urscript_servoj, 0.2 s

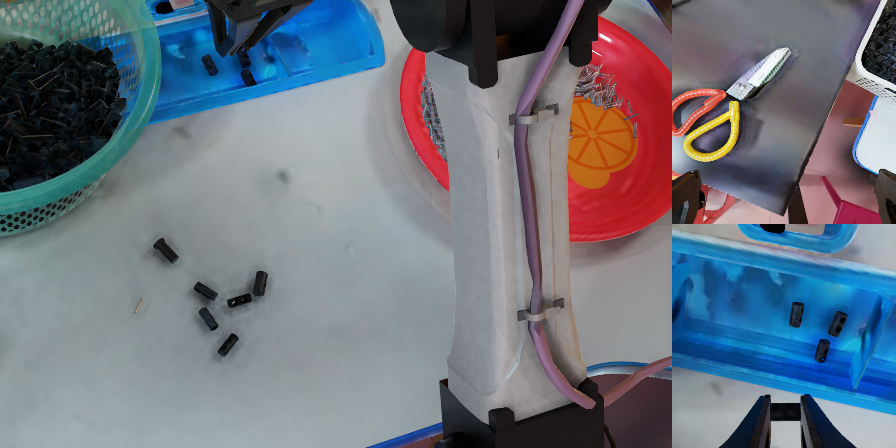R joints -26 126 98 -63 -7 -13, 379 -395 48, 3 12 -99, -24 -96 -12, 15. L joints 13 73 91 -80 6 10, 270 271 312, 47 0 -88, 1 -100 1, 90. Camera -16 97 765, 27 -49 -83, -74 -66 15
servoj([-0.4555, 2.2070, 1.7038, -1.0955, -0.1164, -0.2190]) # right
rq_move(214) # right
servoj([0.2188, 1.2794, 1.5824, -1.3887, 0.1050, 0.1778]) # left
rq_move(0) # left

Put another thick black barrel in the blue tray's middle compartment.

servoj([-0.4723, 2.2647, 1.6530, -0.9714, -0.1505, -0.2024]) # right
rq_move(224) # right
